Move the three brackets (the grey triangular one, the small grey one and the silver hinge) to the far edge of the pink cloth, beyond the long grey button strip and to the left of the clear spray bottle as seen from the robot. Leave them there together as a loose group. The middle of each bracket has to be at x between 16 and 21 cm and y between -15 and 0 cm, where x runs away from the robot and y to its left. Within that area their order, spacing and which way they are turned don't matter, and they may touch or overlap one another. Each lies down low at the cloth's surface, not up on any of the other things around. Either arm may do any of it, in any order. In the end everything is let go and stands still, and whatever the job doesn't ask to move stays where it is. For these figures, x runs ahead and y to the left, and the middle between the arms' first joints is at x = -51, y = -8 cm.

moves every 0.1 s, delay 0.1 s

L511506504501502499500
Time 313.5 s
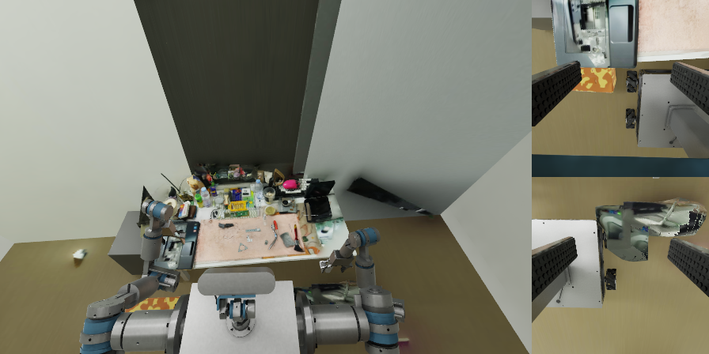C548 R589794346499600502600501503092e615760300 L388782375500600505600500502093e386750323

R499499502 L520510509502504499500
R499499502 L532517513503507499488
L542523517504509498488
L546525518505510497483
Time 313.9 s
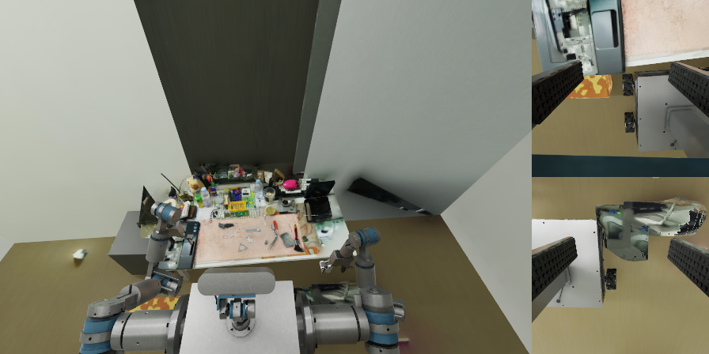C548 R589794346499600502600501503092e615760299 L399788379502600507600498494086e389753321

L547525518505511497491
L548526519505511498486
L547526520505510498491
L547525519505510498485
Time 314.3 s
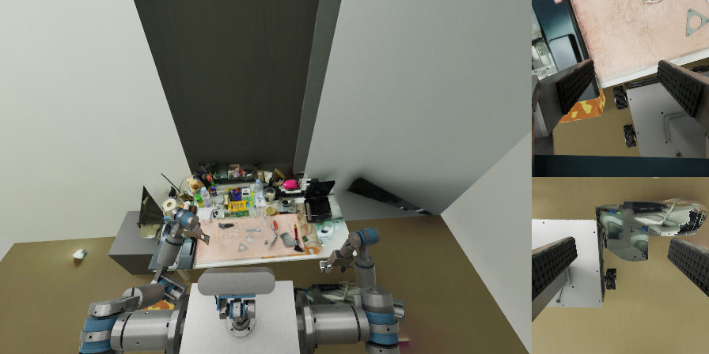C548 R589794346499600502600501503092e615760300 L420800387508599512597495478067e394756317

L547525518505510498491e501500501
L547525519505510499486e499498504
L547525520506510499491
L547525519506510498485
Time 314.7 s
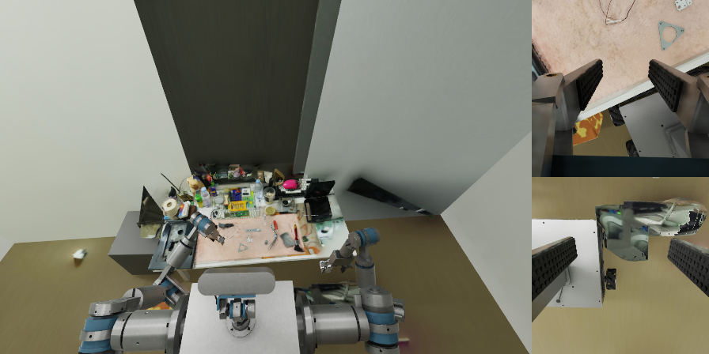C548 R589794346499600502600501503092e615760300 L443814396513597518592495461047e398756317

L548525520506510498490
L547525520506510499486e508492512
L547524520506510499491e507489515
L543525520506509499488
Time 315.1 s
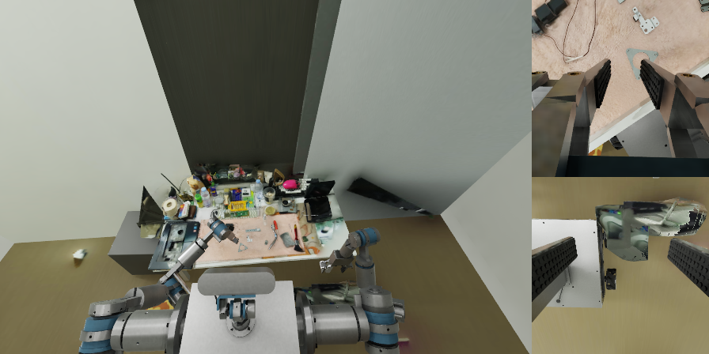C548 R589794346499600502600501503092e615760300 L463827403518596523585497447029e404754320

L538528518505508500493
L524524513503504500495
L510521509e499492510
L503510507e493495508
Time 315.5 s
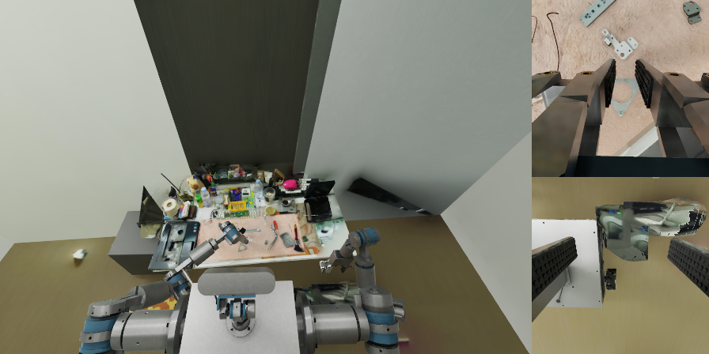C548 R589794346499600502600501503092e615760300 L475837407520595525581499441023e409751323

L499500505
L499497504
L500498503
L499498504
L499497504
L499497504
L499497504
L499497503
L499497503
L499498504
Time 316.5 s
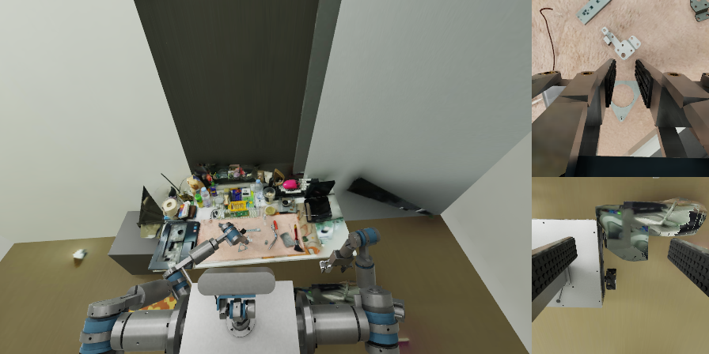C548 R589794346499600502600501503092e615760300 L475839408520595526581499441022e408750325

L499498504
L500497504
L499497503
L499497504
L499506507502501499500
L500513510503502499500
L497508505
L494501498e487501502
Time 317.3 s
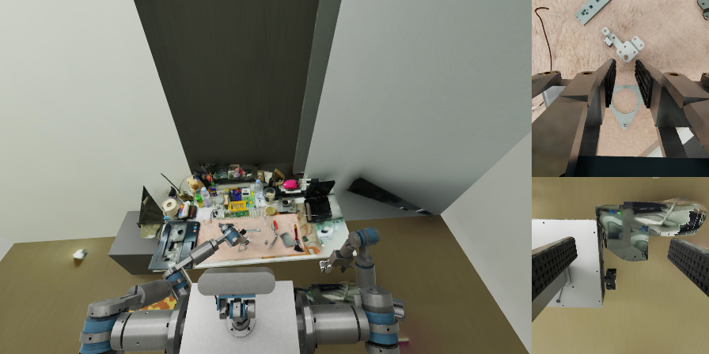C548 R589794346499600502600501503092e615760300 L475843409521594527580499440022e407750325

L495499500e488499504
L497499503
L500497504
L499497504
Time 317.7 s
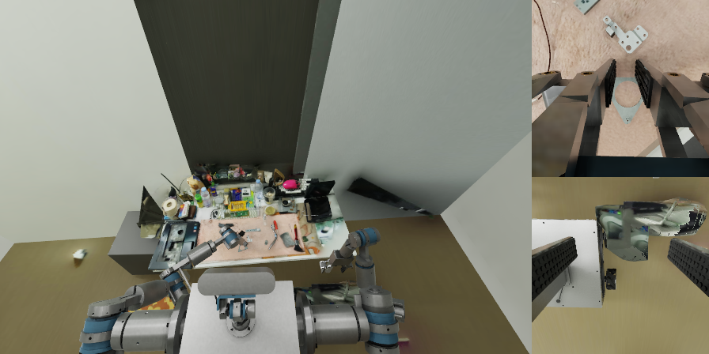C548 R589794346499600502600501503092e615760300 L473844408521594527580499440022e404750325

L499497504
L499497504
L499497503
L499498503
L500499502
L500498502
L500498503
L500498503
L500498502
L500498502
L499498502
L499499503
L500499503
L500498502
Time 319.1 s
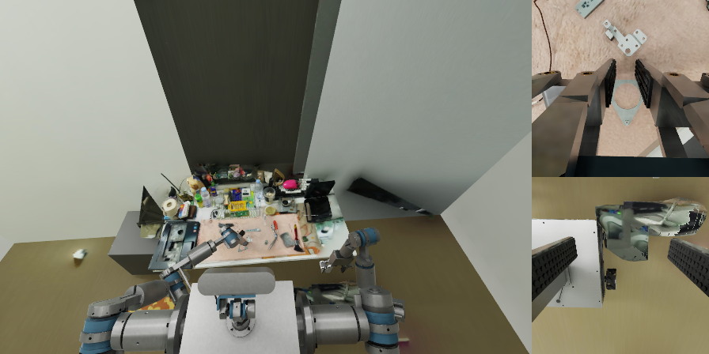C548 R589794346499600502600501503092e615760300 L474844408521594527580499440022e404750325

L499498502
L500498502
L500498502
L500499502
L499500501
L498500499499500501500
L497501498499498501500
L496499499501497500500
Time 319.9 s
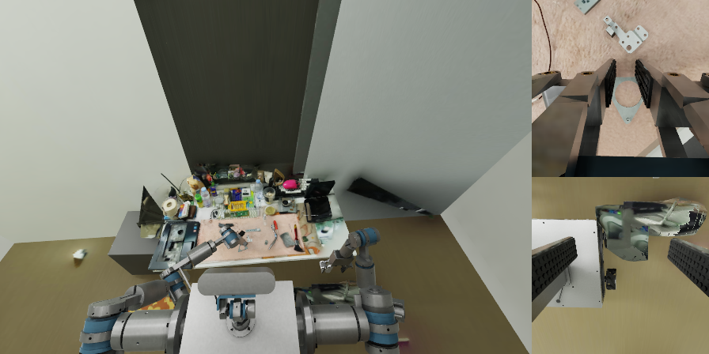C548 R589794346499600502600501503092e615760300 L473844408520594527580500440022e404751324

L494499496501492500500
L491499495500486500500
L491499495500486500500
L492499495501487500500e497506493
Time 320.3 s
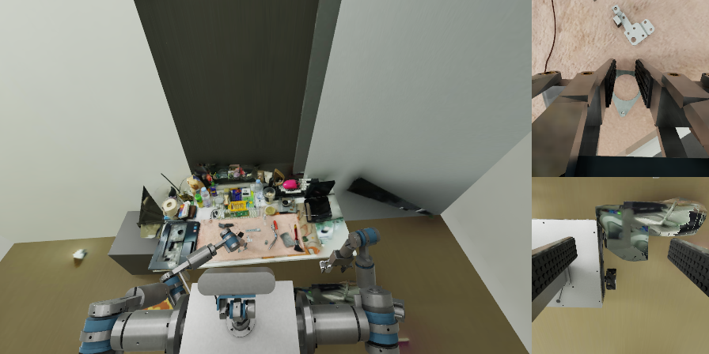C548 R589794346499600502600501503092e615760300 L471844405517594529588499453022e404753321

L496499497501493500500e497502498
L498499501
L499499502
L499499502
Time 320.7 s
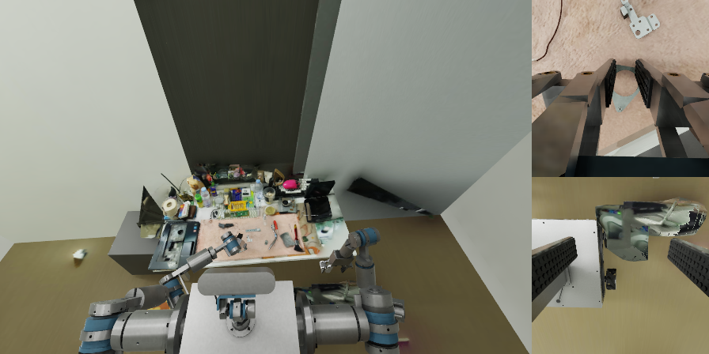C548 R589794346499600502600501503092e615760300 L470844404514594531592499461022e404755320

L500499502
L500498502
hold
L500496501
L500493501
L505496507500508500500
L510499512500517500500
L511498514500518500500
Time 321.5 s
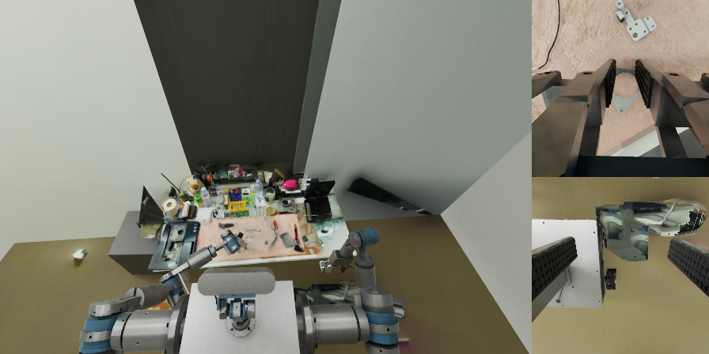C548 R589794346499600502600501503092e615760300 L471843405516594529588500452022e403753322

L511499514500517500500
L504500507500507500500
L499500500501498499500
L496502498501496500500
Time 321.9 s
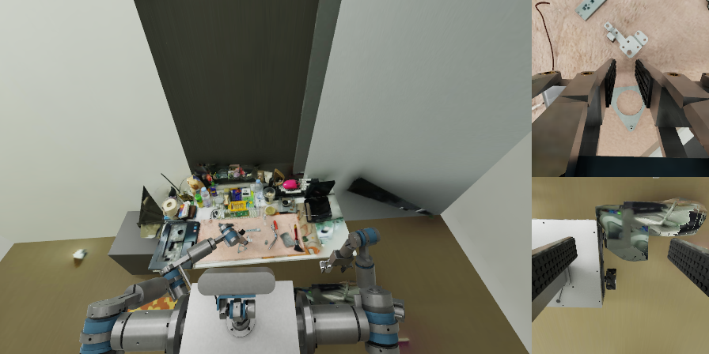C548 R589794346499600502600501503092e615760300 L474843408522594526579499439022e404749327

L495503497500495500500
L496501497500496500500
L496501497500496500500
L497500499
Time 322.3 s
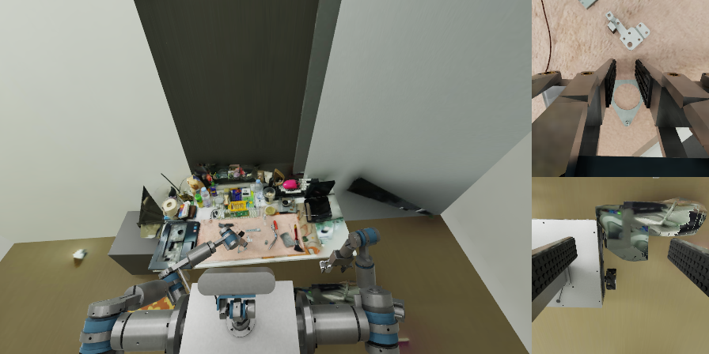C548 R589794346499600502600501503092e615760300 L472844407520594527583499444022e403751325

hold
hold
hold
L499500500501499500500
L499500499501498500500
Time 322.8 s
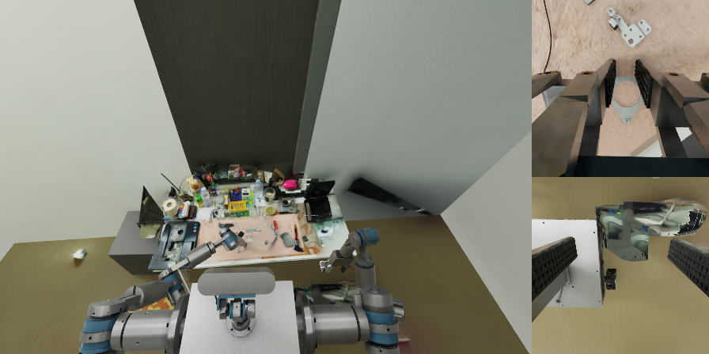C548 R589794346499600502600501503092e615760300 L472845406519594528584499445022e402751324

L497501497500496500500
L496500496500495500500
L495500494500495500500
L494500493500494500500
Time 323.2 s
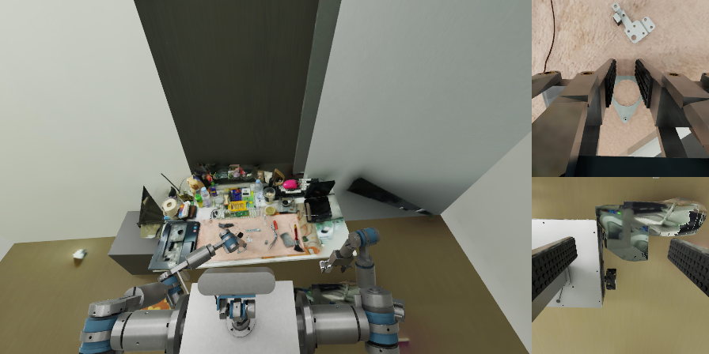C548 R589794346499600502600501503092e615760300 L471844405518594530587499450022e402753321

L494501492500492500500
L494501492500492500500
L494500493500493501500
L494500493500494501500
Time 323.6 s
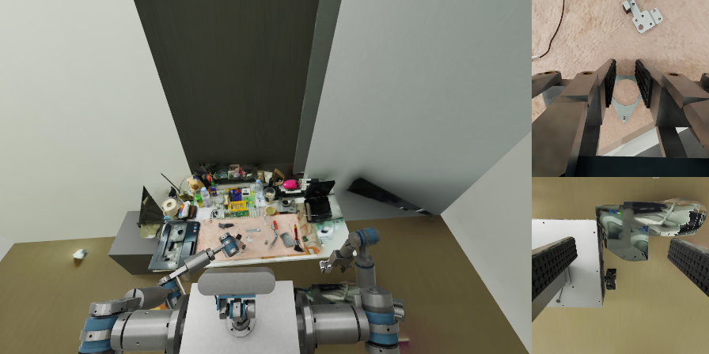C548 R589794346499600502600501503092e615760300 L468844402514594532592499461022e401756318

L498500496500497500500
hold
hold
hold
